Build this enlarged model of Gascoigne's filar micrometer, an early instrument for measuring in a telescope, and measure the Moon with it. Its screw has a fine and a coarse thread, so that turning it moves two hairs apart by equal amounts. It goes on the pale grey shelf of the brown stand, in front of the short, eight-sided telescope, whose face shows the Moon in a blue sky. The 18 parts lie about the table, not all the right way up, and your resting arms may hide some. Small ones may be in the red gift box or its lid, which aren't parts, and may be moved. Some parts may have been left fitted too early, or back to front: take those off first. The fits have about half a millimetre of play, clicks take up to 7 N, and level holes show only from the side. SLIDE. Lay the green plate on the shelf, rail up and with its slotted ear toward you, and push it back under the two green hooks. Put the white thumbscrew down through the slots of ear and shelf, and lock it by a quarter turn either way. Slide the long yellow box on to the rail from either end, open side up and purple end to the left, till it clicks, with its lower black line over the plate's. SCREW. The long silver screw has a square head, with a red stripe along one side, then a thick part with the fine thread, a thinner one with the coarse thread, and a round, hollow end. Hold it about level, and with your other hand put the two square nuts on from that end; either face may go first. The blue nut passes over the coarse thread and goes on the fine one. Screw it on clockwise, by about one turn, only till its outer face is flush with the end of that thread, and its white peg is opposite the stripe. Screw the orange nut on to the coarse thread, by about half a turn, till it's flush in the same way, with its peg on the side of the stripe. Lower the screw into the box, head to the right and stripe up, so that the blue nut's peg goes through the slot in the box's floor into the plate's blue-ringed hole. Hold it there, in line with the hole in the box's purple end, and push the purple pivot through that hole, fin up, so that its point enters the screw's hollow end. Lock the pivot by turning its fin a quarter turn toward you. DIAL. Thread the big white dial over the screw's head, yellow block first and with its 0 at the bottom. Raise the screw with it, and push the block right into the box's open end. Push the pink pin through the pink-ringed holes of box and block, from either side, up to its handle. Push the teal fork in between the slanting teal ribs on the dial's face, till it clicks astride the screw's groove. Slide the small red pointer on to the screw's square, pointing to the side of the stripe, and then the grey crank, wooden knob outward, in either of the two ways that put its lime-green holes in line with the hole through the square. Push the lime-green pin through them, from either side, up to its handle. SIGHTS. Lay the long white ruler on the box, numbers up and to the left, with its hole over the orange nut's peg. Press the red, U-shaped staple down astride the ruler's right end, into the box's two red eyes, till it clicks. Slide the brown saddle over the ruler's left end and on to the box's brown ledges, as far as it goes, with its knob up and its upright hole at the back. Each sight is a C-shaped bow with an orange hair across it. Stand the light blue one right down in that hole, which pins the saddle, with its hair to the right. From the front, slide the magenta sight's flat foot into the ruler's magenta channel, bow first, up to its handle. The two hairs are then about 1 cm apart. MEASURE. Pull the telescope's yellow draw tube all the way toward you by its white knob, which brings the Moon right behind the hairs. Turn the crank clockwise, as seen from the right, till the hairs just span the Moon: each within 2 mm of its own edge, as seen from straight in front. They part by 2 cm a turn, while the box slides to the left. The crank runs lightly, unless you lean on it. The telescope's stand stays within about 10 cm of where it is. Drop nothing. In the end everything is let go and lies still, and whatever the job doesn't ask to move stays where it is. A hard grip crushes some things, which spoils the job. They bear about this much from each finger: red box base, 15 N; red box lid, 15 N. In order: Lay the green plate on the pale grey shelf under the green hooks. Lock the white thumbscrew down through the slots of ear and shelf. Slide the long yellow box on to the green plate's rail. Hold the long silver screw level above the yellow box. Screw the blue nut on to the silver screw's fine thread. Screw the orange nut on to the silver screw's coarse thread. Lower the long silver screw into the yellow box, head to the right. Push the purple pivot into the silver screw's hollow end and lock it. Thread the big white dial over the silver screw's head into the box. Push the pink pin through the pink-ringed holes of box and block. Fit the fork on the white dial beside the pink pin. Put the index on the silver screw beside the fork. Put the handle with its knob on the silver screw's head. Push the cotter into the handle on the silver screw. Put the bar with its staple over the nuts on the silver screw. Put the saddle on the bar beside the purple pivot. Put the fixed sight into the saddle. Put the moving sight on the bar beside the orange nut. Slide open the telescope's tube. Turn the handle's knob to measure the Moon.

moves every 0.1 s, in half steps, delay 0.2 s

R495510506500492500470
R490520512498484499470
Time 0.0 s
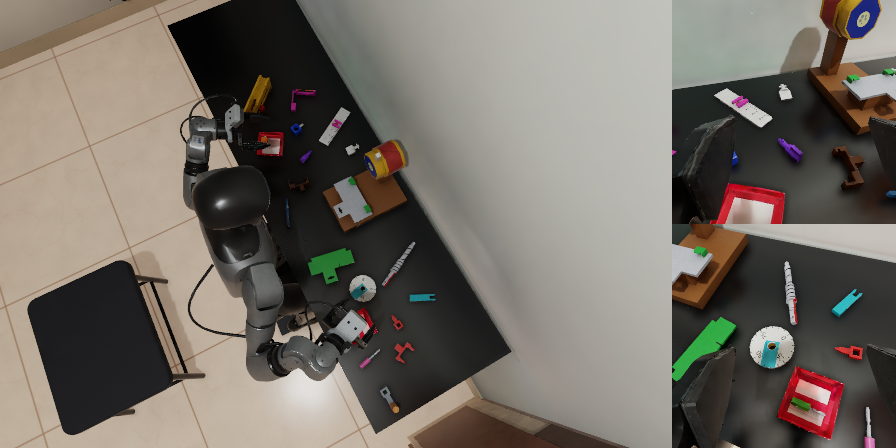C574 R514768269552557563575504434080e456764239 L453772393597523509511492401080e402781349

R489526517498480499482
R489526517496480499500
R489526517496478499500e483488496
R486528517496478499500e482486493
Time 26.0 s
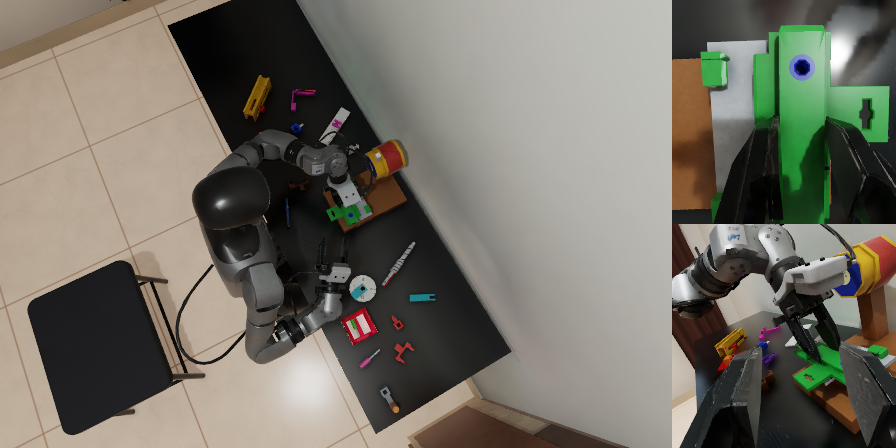C574 R498775318509488599596529495046e454774248 L506797346519589459410499457027e457760378

R498500490493514477500 L508492512501494498490
R498500490493514477500 L508492509
R498500490494512479500 L506494508
R498502490494512479500 L505496507
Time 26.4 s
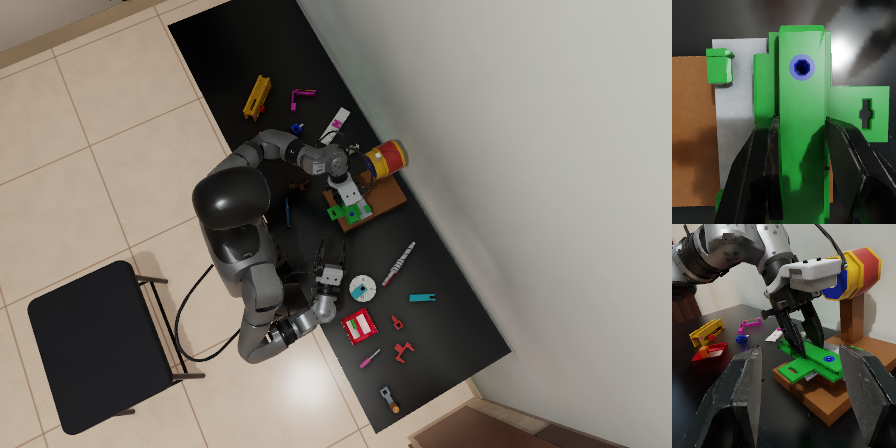C574 R498775316516491598598515486046e450773248 L507796347519589459410499456027e457760378

R498502490494512479500 L502498504
R498502490494514479500
R496504489492514481500
R495502491492512481500
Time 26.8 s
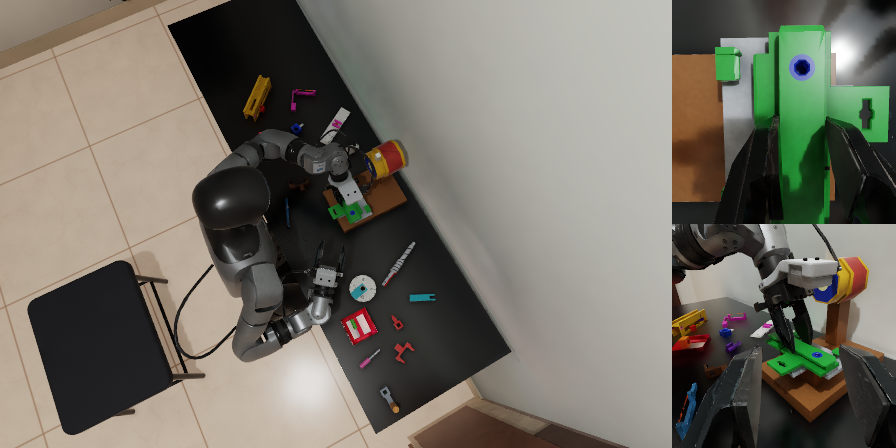C574 R498775314522492597598501478046e446773249 L508796347520589460411500454027e457760378

R495500491494512479500
R498500490494512479500 Le499490504
R498502490494512479500 Le501490506
R498504493494508488500 L497502497
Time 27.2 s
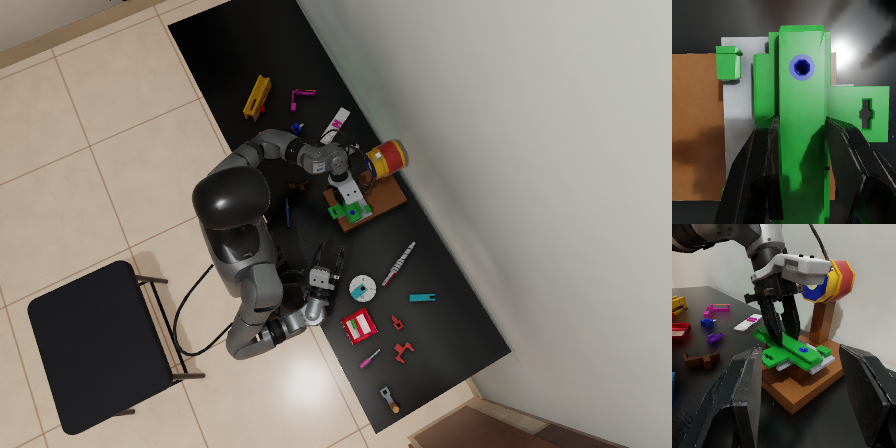C574 R497776313527493596596490472046e443772250 L508796348521589460411500454027e457759378

R495504496497504495500 L495506493
R497502497
R497502497
R497502497
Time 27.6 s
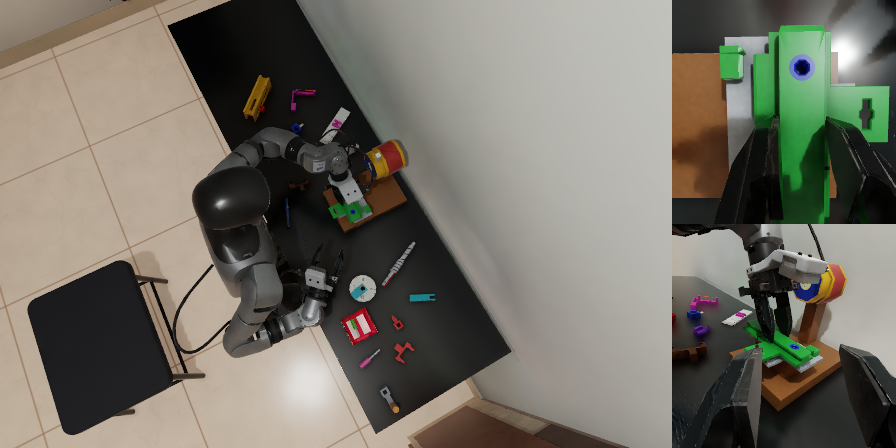C574 R497776312530494595593482469046e441772251 L508795348521589460411500454027e457758379

R496502499
hold
hold
hold
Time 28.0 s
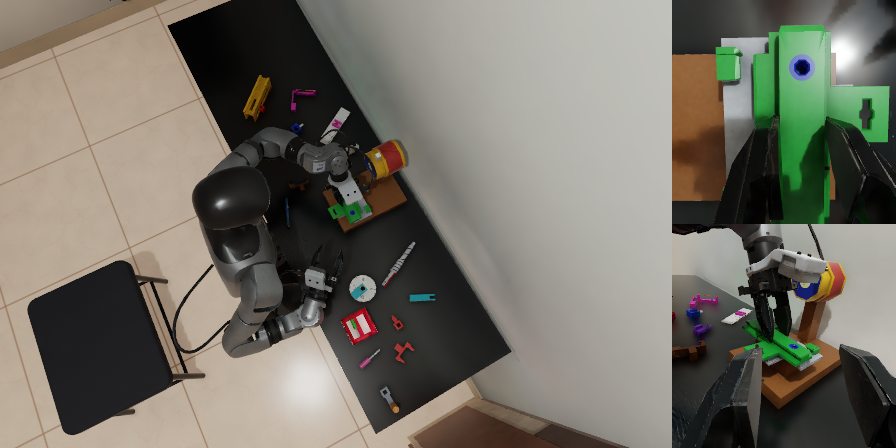C574 R497776312531494595593482469046e440772251 L508796347521589460411500455027e457758379

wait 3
L503504500
L506510502500500497490
L510510503
L513508503
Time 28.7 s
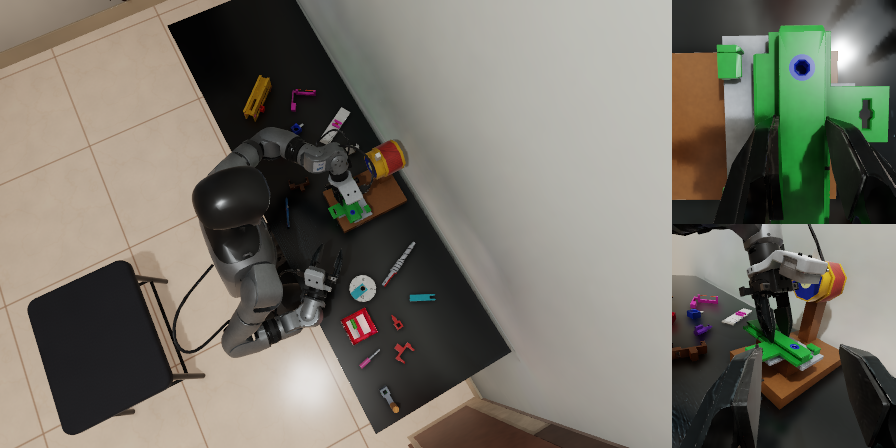C574 R497776312531494595593482469046e440772251 L508796348521589460411500454027e457758379

L515502504
L513500506
L512500504
L512500504
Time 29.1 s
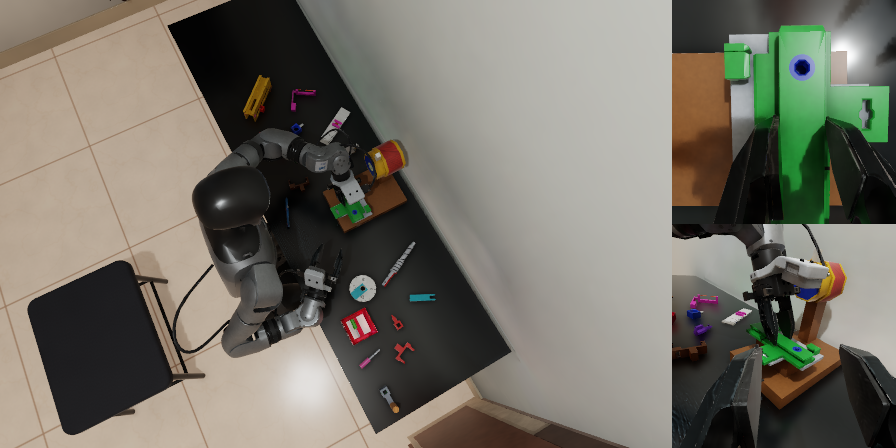C574 R497776312531494595593482469046e440772251 L510797348521589459411500454027e457759378

L512500504
L512500507
L511500506
L509500505
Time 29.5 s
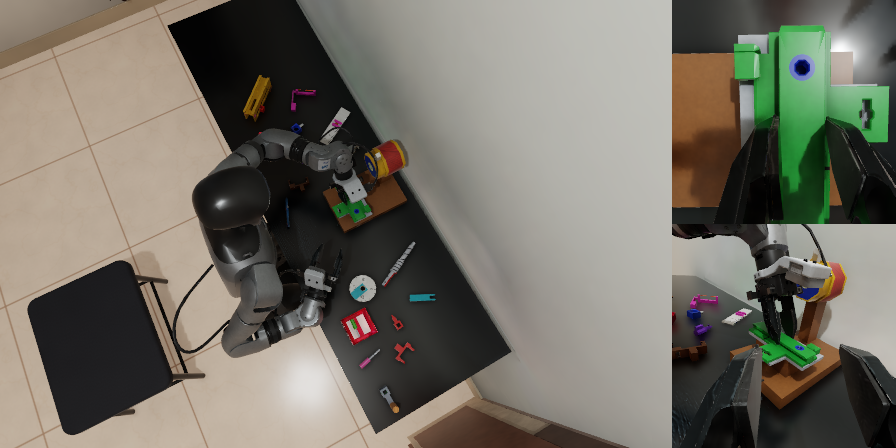C574 R497776312531494595593482469046e440772251 L511797349520589458411499455027e458758378

L504500501
L504500501
L504500501
L504500501
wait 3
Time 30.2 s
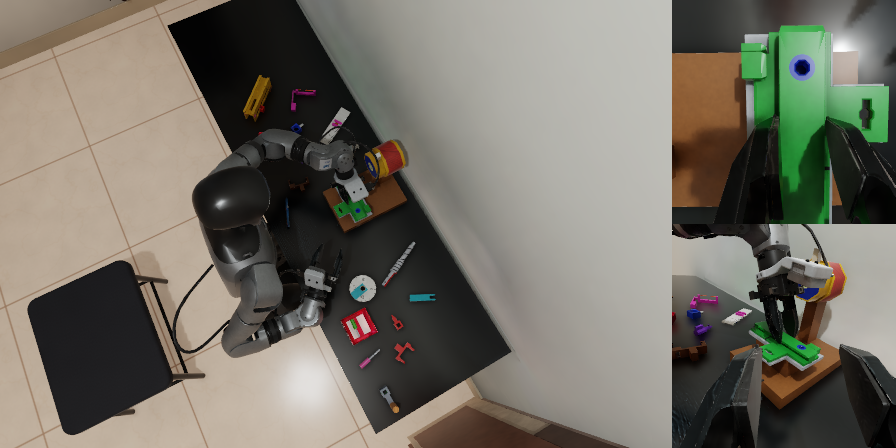C574 R497776312531494595593482469046e440772251 L512797349521589459411499454027e459758378

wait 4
L503500503500500497514
L503500503500500497508
L502500501501498498506
L496500499
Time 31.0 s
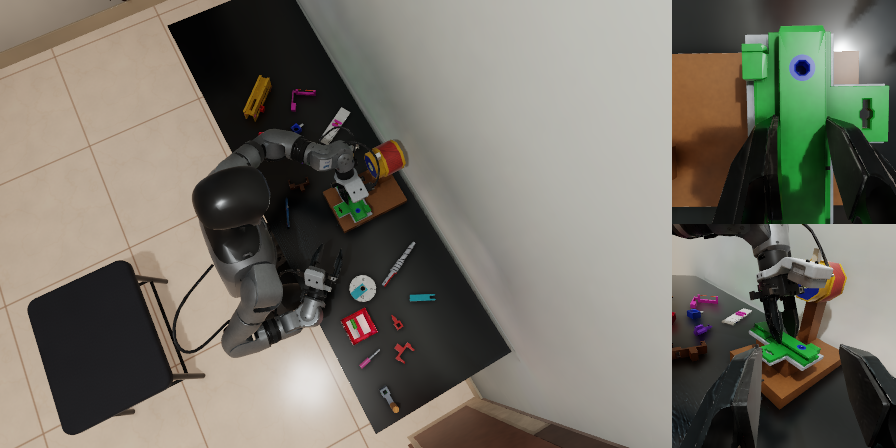C574 R497776312531494595593482469046e440772251 L512797349522589459411501455031e459758378

L496500499
hold
hold
hold
